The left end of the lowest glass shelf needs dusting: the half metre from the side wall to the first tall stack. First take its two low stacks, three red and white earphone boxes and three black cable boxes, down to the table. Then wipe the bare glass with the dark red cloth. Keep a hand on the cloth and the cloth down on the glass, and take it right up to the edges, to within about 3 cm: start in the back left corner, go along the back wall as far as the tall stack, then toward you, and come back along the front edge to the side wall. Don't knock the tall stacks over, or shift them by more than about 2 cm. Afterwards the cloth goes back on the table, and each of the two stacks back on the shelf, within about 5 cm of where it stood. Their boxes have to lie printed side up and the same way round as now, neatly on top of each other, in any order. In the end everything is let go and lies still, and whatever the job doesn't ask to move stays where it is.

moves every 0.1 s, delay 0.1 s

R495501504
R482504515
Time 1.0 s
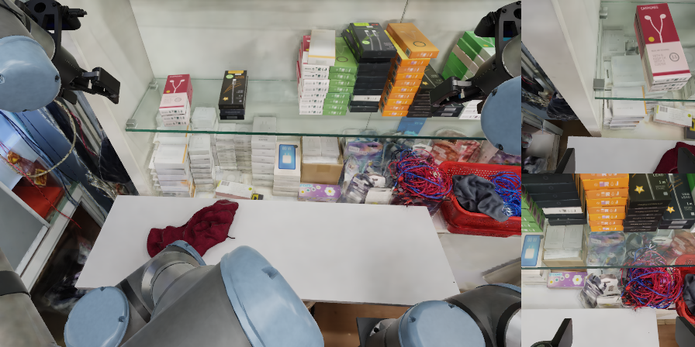C549 R596590373503587550600499495088 L410588380500586550600500499088

R461509530
R433514546499500500500
R404519556
R375524560500499499500
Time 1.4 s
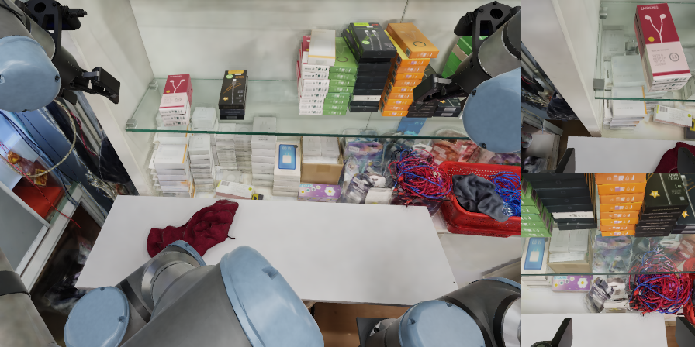C549 R586592380503587549600499495088 L410588380500586550600500499088

R395518546
R378521540503498499500
R365523529504498500500
R390518520504498500500
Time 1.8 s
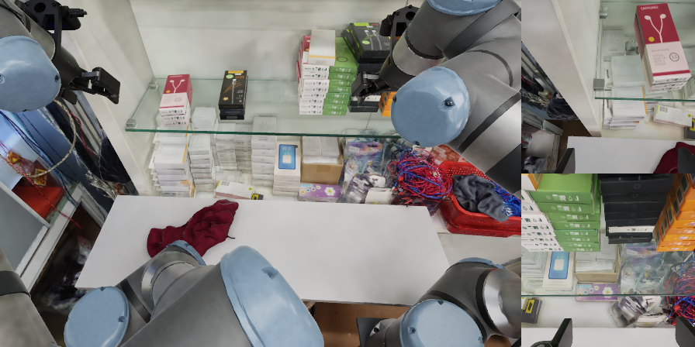C549 R557598392503587550600498496088 L410588380500586550600500499088

R379520511505498501500
R379520502506498501500
R384519495506498502500
R403516492505498502500
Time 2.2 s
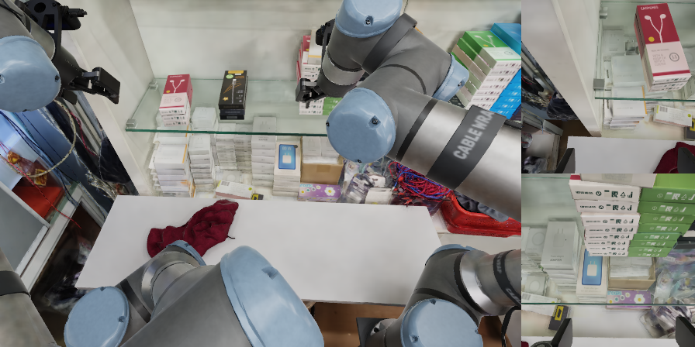C549 R532602395502585553600498498088 L410588380500586550600500499088

R433511492504499501500
R459506495
R478502497
R489500499
